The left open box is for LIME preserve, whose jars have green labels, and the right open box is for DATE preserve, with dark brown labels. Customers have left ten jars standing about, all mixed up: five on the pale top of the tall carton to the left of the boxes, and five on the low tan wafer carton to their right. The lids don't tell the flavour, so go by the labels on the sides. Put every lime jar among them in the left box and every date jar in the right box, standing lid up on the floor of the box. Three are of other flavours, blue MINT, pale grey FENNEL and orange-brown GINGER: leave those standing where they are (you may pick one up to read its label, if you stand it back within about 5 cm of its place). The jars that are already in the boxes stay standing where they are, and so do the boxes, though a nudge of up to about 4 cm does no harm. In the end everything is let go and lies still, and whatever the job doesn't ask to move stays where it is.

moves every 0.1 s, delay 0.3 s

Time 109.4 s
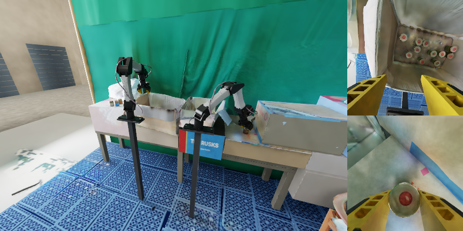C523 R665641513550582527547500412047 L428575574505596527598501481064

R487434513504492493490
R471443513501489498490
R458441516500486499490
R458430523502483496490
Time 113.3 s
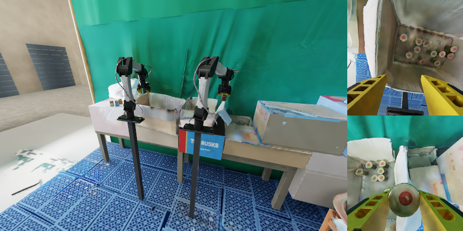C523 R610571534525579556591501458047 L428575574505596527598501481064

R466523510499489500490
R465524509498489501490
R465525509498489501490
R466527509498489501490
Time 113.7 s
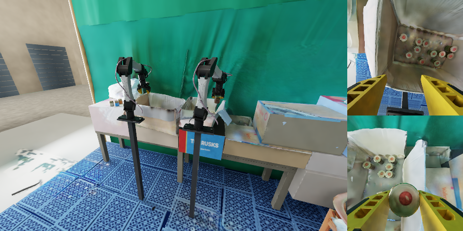C523 R598578539518579558595501470047 L428575574505596527598501481064

R466530509498489501490
R466533509497489501490
R465536508495489502490
R465540507494489502490
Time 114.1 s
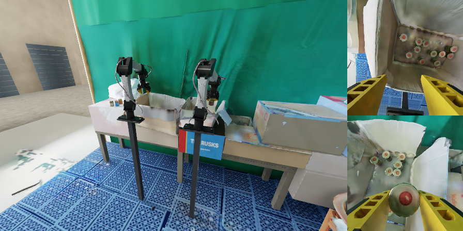C523 R587584544511579561598500482047 L428575574505596527598501481064

R465541507494489502490
R466539506495489502490
R466539506494489501490
R466539506494489501490
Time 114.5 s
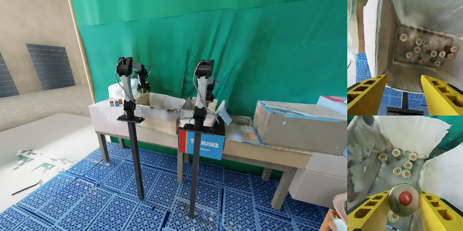C523 R575591549504579562600499494047 L428575574505596527598501481064

R466539506494489501490
R470543504494491501490
R473547502494492501490
R475549500494492501490
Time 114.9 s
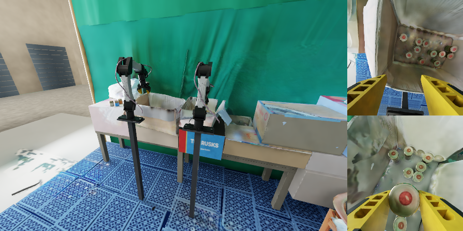C523 R564600554496579561600500506047 L428575574505596527598501481064

R482553495494494501490
R489553493494496501490
R494551490494498501490
R495544489494498501490
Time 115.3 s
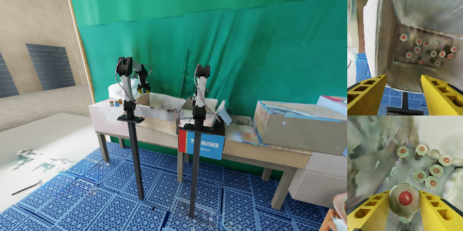C523 R555610558491579560599499515047 L428575574505596527598501481064

R495537490494498501490
R496532490495498500490
R496529491496498500490
R497528490495499501490
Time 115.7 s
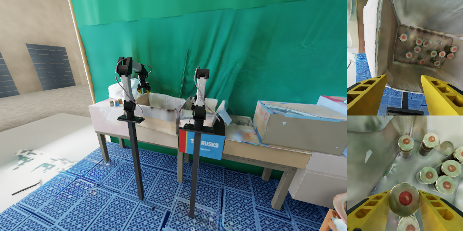C523 R554622558490580559599500517047 L428575574505596527598501481064

R497526489495499501490
R497525489495499501490
R498523490495499501490
R497524489495499501490
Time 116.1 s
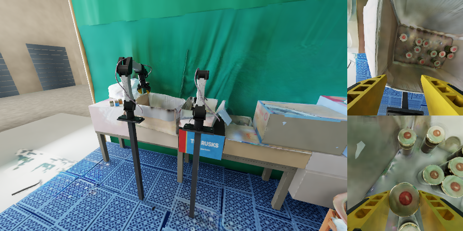C523 R553626558490580559598499518047 L428575574505596527598501481064

R497523490496499501490
R498520490496499501490
R497518489495499501490
R497517489495499501490
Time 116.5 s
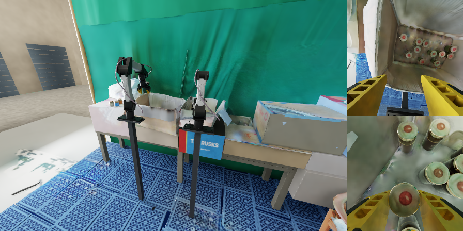C523 R553629558490580559598500518047 L428575574505596527598501481064

R497516489495499501490
R497516489495499501490
R497516489495499501490
R498513490496499501490
R498508493
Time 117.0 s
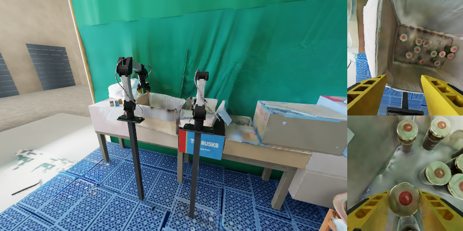C523 R553631558490580559598500518047 L428575574505596527598501481064

R499503497
R500502498
R500502498
R500502498
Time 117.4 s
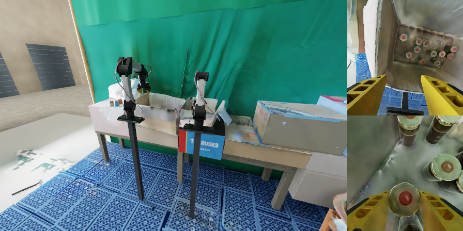C523 R553634556489582557598501518047 L428575574505596527598501481064

R500502498
R500502498
R500502498
R500502498
R500502498
R500502498
R500502499
R499501499499500500518
R499501499499500500518
R500501499500500500512
R502498502
R503497503
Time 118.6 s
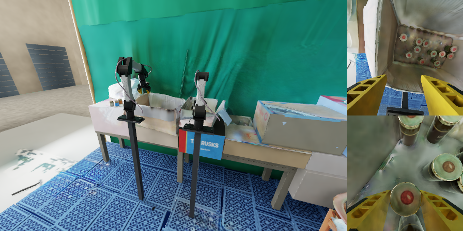C523 R552634556488582556598502519058 L428575574505596527598501481064

R503497504
R502496503
R502496503
R502487503
R503478503
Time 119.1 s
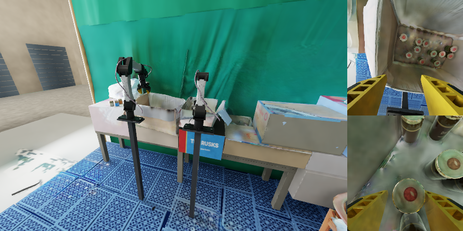C523 R552635555487582555598502519064 L428575574505596527598501481064

R504461504
R505444508504501498500
R509429511507501498500
R512421512508500498500
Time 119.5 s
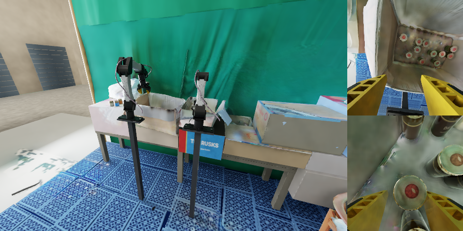C523 R552634553486584552598504519064 L428575574505596527598501481064

R514416515509500498500
R516413517510500498500
R509412518509499498500
R502413517509499498500
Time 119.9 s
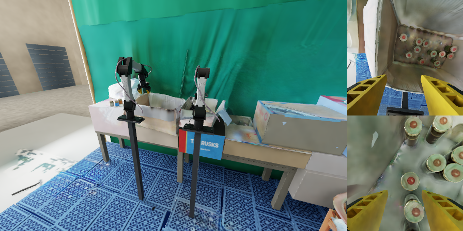C523 R552618550486586549598505519064 L428575574505596527598501481064

R497413518509500498500
R494413517509501498500
R495434515509501498500
R498456512509501497500
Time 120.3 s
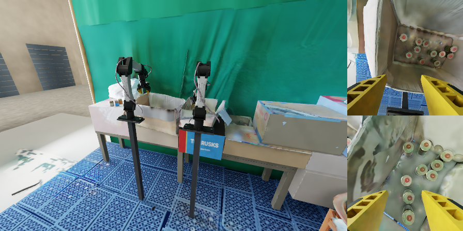C523 R554597552486586549598505519064 L428575574505596527598501481064

R501476506505502498500
R501482504504502498500
R501481505504502498500
R501481505504502498500
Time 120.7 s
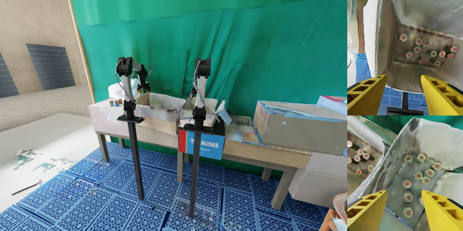C523 R553582555486584553598503521064 L428575574505596527598501481064

R502482505504502498500
R502486504504502499500
R501492502
R500498500
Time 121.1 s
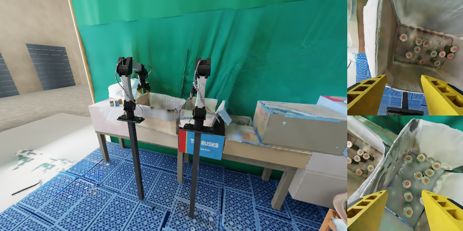C523 R553580555487583554598502520064 L428575574505596527598501481064

hold
hold
hold
hold
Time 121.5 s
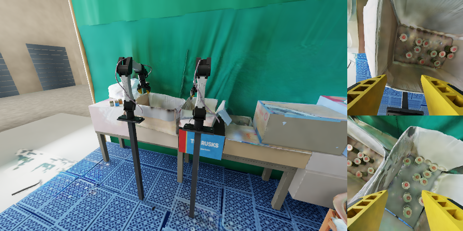C523 R553578556489582556598501518064 L428575574505596527598501481064

hold
hold
hold
hold
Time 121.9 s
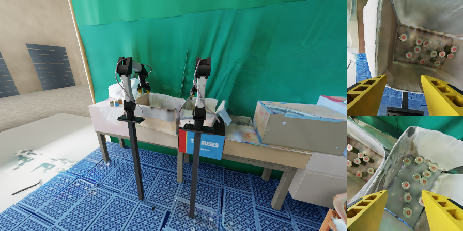C523 R553578556489582556598501518064 L428575574505596527598501481064

hold
hold
hold
hold
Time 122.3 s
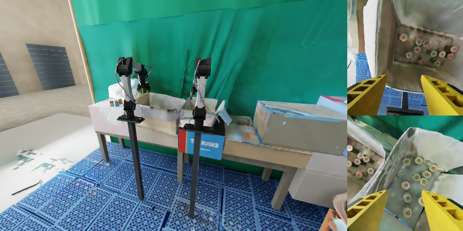C523 R553577556489582556598501518064 L428575574505596527598501481064

done
